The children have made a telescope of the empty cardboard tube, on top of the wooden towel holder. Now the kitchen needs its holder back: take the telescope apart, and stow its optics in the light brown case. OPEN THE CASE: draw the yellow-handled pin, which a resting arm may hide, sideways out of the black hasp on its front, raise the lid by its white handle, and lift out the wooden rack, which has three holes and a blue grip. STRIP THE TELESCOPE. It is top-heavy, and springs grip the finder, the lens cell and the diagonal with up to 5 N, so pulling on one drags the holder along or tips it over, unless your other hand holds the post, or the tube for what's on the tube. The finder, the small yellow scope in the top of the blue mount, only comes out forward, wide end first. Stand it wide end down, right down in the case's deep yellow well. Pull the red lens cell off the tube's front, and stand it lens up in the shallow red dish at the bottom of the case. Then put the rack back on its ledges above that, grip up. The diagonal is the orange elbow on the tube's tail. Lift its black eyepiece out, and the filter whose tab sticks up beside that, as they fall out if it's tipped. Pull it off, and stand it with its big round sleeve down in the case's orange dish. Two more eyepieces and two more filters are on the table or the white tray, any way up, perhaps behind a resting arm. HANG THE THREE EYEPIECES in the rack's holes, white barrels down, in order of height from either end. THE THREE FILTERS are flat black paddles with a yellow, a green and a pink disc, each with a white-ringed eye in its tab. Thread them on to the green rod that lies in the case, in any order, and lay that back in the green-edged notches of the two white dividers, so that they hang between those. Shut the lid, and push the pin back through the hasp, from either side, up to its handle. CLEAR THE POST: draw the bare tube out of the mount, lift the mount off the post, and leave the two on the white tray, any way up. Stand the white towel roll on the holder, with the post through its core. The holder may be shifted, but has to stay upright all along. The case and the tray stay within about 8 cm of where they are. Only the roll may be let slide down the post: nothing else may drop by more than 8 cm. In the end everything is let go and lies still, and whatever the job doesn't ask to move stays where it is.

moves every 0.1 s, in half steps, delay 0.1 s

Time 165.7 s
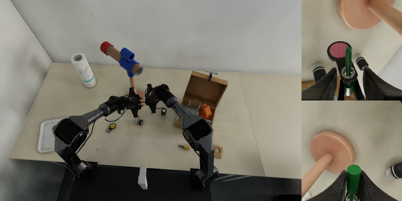C561 R500725376472592527516532406014 L490723374543579544483459590033

L487480487
L472458476498500500500
L444460471492492498500
L420476471482484497500
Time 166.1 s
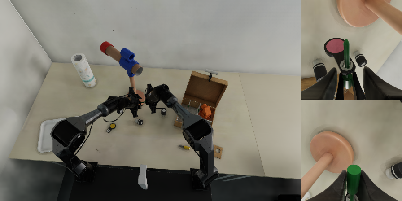C561 R500725376472592527516532406014 L489719373543578545483458589033

L418496475480480497500
L418508471476478495519
L418512467474474494519
L434512470476478493509
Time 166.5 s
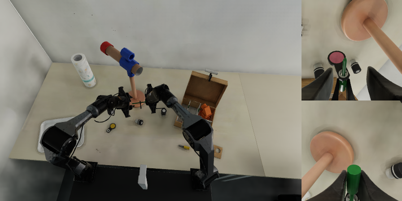C561 R500725376472592527516532406014 L476717370540581543473466590047

L438522466475476491500
L435534460475472490500
L450530461479478491500
L453540459479476491500
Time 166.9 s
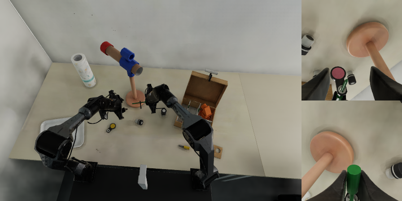C561 R500725376472592527516532406014 L465721367537584539459478588051

L455548457482474493500
L459548458482476493500
L455550461484472495500
L453550459486470495500
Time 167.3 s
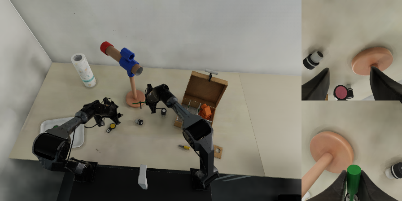C561 R500725376472592526516532406014 L458728360535587534448488584051

L455548459488470497500
L457544459488472497500
L461538460488474497500
L466532464490476497500
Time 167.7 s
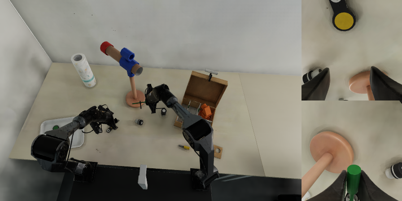C561 R500725376472592526516532406014 L451736354531589533436494577051

L472526468492478497500
L478520475494482498500
L481516479494486498500
L483514481494486498500
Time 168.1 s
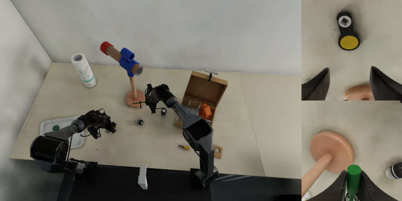C561 R500725376472592526516532406014 L447741350528590532430497571051

L485512481494488498500
L487512479496488498500
L487510481496488498500
L487510481496490498500
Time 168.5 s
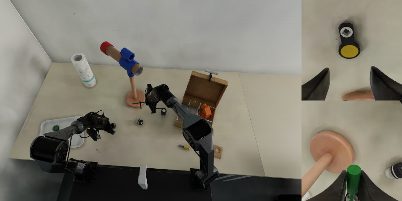C561 R500725376472592526516532406014 L445743348526591532427498568051

L489508485496490498500
L493506486496492498500
L495504490498494498500
L495502490
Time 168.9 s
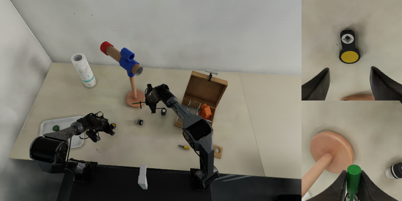C561 R500725376472592526516532406014 L444744347525591531425498566051

L497502490
L497502490
L498502492
L498500496
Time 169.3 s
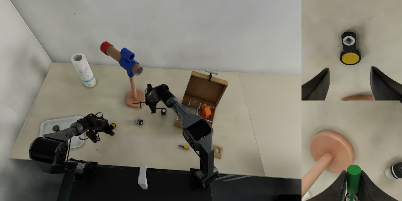C561 R500725376472592526516532406014 L444744346525592531424499565051

hold
hold
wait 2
L506516506498498500500
L509528511498496500500
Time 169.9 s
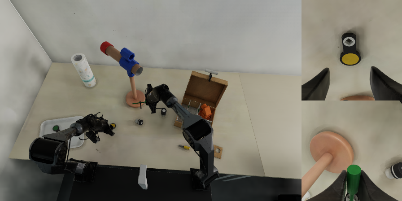C561 R500725376472592526516532406014 L444744346525591532423499564051

L509530513
L509530513500498500500
L509526511
L509524511
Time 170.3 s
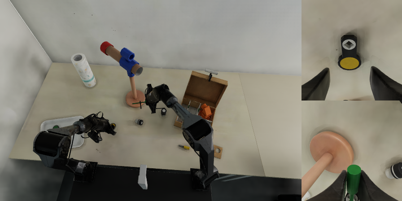C561 R500725376472592526516532406014 L445748348525591532421500561051

L509524509500500502500
L506520508
L506518508
L506518508
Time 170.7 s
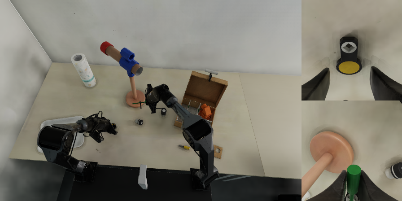C561 R500725376472592526516532406014 L446751349525591532420500560051

L508520507
L506514508
L504508506
L504504506
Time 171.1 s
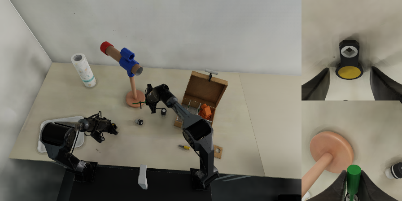C561 R500725376472592526516532406014 L446753349524591532420500560051

L504504504500502500493
L504504504500502500493
L504504504
L502502504
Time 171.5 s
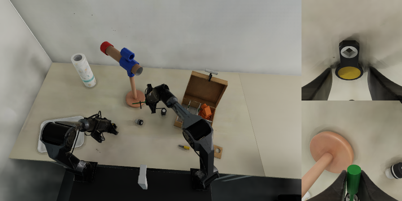C561 R500725376472592526516532406014 L446753349525591532420500560046

L502500504
hold
hold
hold
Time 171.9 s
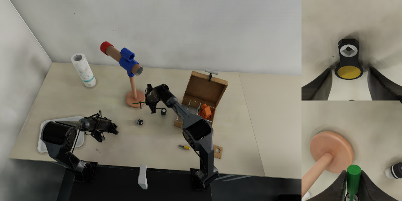C561 R500725376472592526516532406014 L447754350525591532420500560046

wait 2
L500500500500500500460
L500500500500500500460
L500500500500500500465
L500500500500500500466
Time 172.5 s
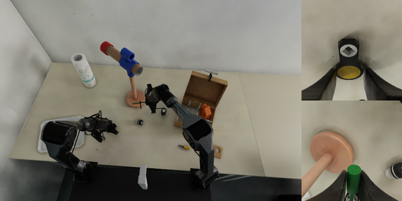C561 R500725376472592526516532406014 L447754350525591532420500560035

L500500500500500500466
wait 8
L502478500502502500490
L500470500
L500446502504502502490
L510450503510516507490
L522458501517526511490
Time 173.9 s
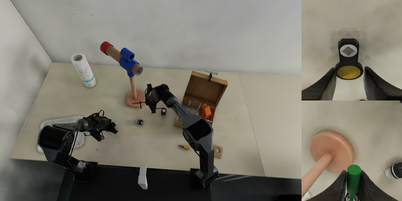C561 R500725376472592526516532406014 L446749351523591534422497562035

L528476498519536515490
L528484500523538517490
L526486502525538518490
L524488503527538520490
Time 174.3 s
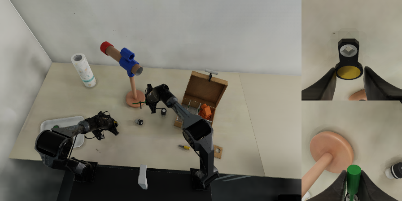C561 R500725376472592526516532406014 L451745351523589538436485575035

L524488499527540520490
L524488499527540520490
L526486498527538518490
L526484498529538520490
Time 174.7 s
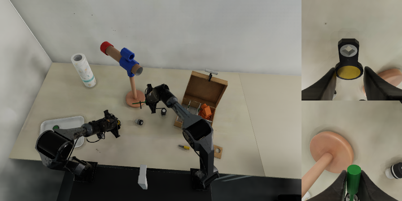C561 R500725376472592526516532406014 L456744351524586545457468584035

L528482496529538520490
L526480496529538520490
L526480494529536520490
L526480494529536520490
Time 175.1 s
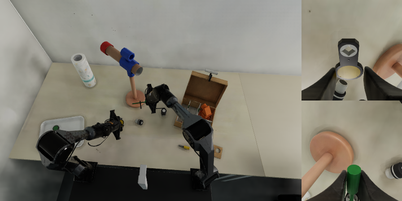C561 R500725376472592526516532406014 L462742350526581552482451585035

L526478494531536520490
L526478492531534518490
L526476492531534518490
L525474490531534518490
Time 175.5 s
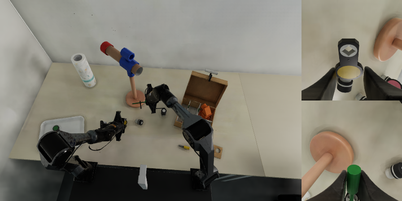C561 R500725376472592526516532406014 L467739349529575559505437578035

L525472490533536520490
L525472488533536520490
L525472486535534520490
L525470486535534520490
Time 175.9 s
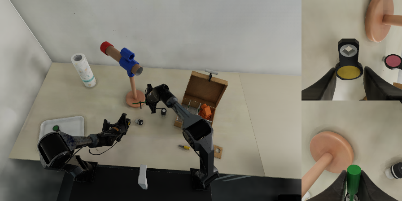C561 R500725376472592526516532406014 L472736347534569564527427563035

R492492495506490502490 L523468485535532520490
R483484487510480503490 L521468485537530520490
R477476481514468507490 L519468485537530522490
R471472480519462509490 L517466485537528522490
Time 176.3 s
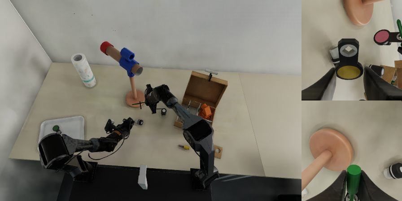C561 R499724375470591527522534409014 L478732344541560569547422541035

R471472480521458511490 L515466483537528522490
R475476482521458511490 L513466481537526522490
R479478483521458511490 L511466481539524522490
R481480485519458513490 L509464481539524522490
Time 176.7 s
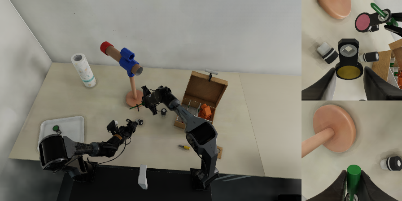C561 R494720371458587526541544420014 L482728341546552572562423516035

R487482491519458513490 L505464484540522524490
R492482493519460513490 L503466484540520524490
R494484492517460513490 L499466484542520525490
R493484490517458513490 L497466484542518525490
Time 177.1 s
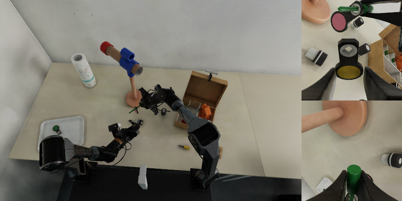C561 R492718369446581522555554437014 L485723337551543575572431491035

R495486486515458513490 L493470486535512522490
R495488482513456513490 L491474491529508518490
R493486478511458513490 L488482497519504511490
R491486479509462511490 L488488503510500503490
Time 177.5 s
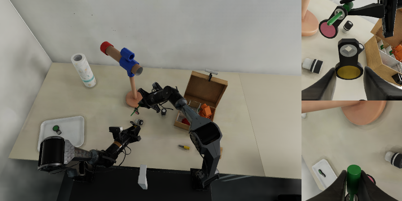C561 R490715367435575515564564457014 L485720334553536577578444473035

R491488483507472510490 L490490503
R491488487502480508490 L492492502
R491488491502488506490 L492492502
R494488492500492504490 L492492502
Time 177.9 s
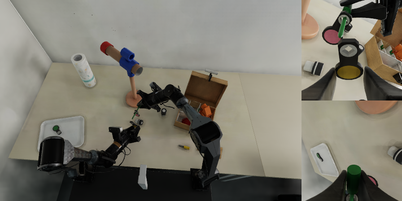C561 R489713364430571507567568470014 L485719334553535577579445471035

R494488492500492504490 L492494502
R491484491502492506490 L494498502
R492488493502494504490
R494492496
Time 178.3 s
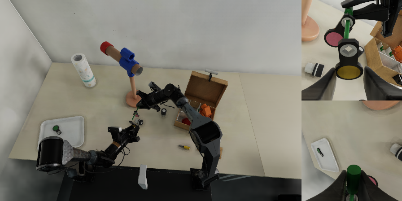C561 R488711363429570504567569474014 L484719335552534578579445471035

R496494498
R498492498
R498492498
R498494498
R498494500
R498494500
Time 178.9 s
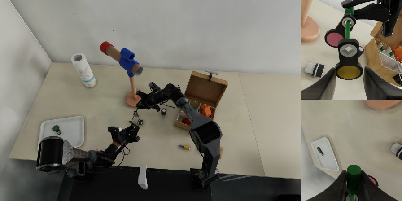C561 R488711363429570504567570474014 L484719335552534578579445471035

R498494500
hold
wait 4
L502500504502502500490
L502500508504504500490
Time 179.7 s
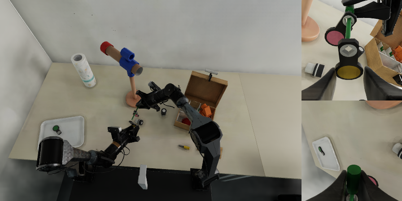C561 R487710363428569504567570475014 L484719335552534578579445471035

L503500510506506498490
L503504510504508500490
L502506506502506500490
L504506502
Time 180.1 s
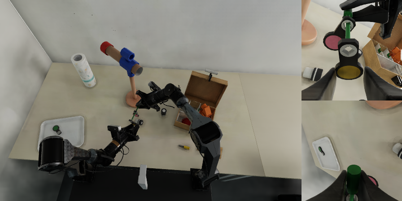C561 R487710363428569504567570475014 L484718336555531577577445467035

L502506502
L502506502
L502506504
L502504504
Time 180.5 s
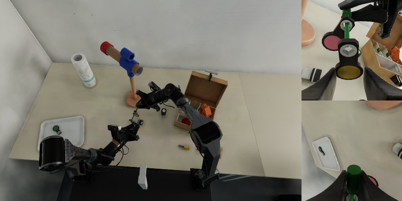C561 R487710363428569504567570475014 L484718337556531577576445466035

L502502504
L504502504
L504502504
L506502504
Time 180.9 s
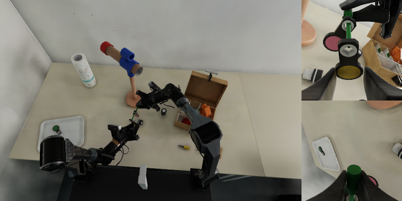C561 R487710363428569504566570475014 L484718337556531577577446466035

L506502504
L508502505
L508500507
L511500509
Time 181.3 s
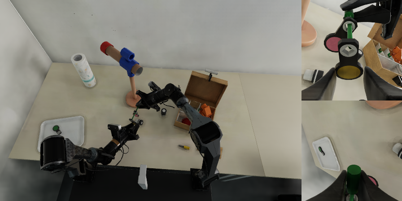C561 R487710363428569504566570474014 L484718338556531577577446466035

L511500511
L511502511
L509504509
L508504505
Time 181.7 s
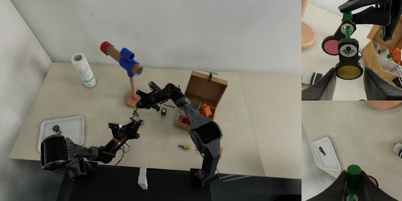C561 R487710363428569504566570474014 L485718339556530577577446465035

L506504502
L506504502
L506504502
L506504502
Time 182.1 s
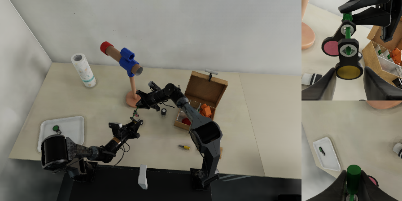C561 R487710363428569504566570474014 L485718340556530577577446465035

L504504500
L502504500
hold
hold
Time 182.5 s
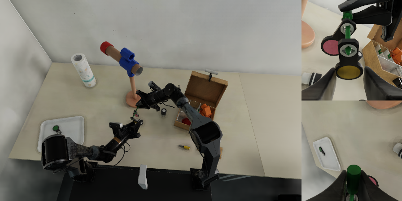C561 R487710363428569504566570474014 L485718340556531577577446466035

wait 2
L507498516
L514496533
L519496541
L518496539
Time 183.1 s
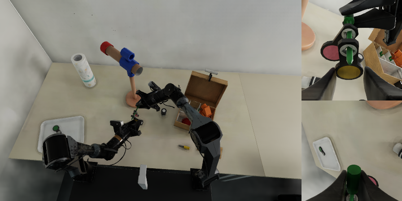C561 R487710363428569504566570475014 L487718344555531577577445467035

L513498523
L507498510
L502498502502502500516
L502498500502500500516
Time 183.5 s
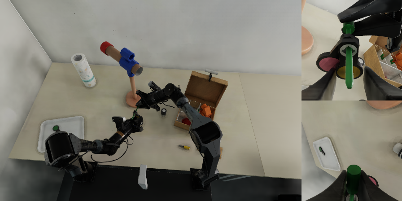C561 R487710363428569504566570475014 L488718347556532577577445467036

L502498500502500500512
hold
L500496502
L500496502
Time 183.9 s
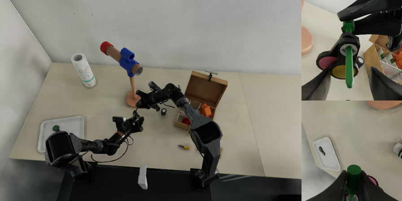C561 R487710363428569504566570475014 L488719347556532577577446467049

L483488479
L465478456
L442486443496500502500
L426500444488498505500
L437514456486500505500
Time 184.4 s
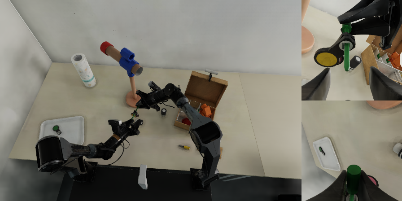C561 R487710363428569504566570475014 L483715342556531577576444467049

L435530478476496505500
L430538498468494504500
L438536504470494504500
L436534506474492506500
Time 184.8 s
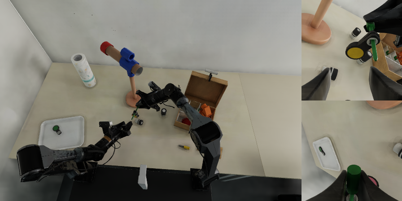C561 R487710363428569504566570475014 L472717340552540575578441478049

L431528512479486509500
L423526519479482511500
L419528513479480511500
L418524509481480513500
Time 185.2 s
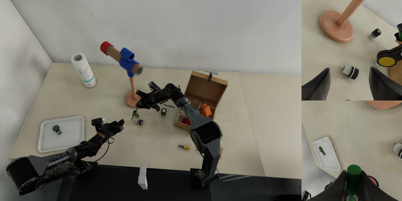C561 R487710363428569504566570475014 L460721343543551575581442493049

L422520507483480511500
L420518501483480513500
L418516495483478513500
L421516491483480513500
